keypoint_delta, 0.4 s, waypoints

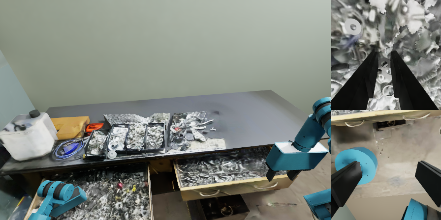R 413 525 323, 1 100 -1, 100 -1 4, 72. L -455 866 364, -4 98 20, 85 -7 52, 16. Base. Camera 707, 0 58 81, 100 0 0

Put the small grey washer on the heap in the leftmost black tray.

R500500500500500500500500500 L525365547499501492503499504 B500500500
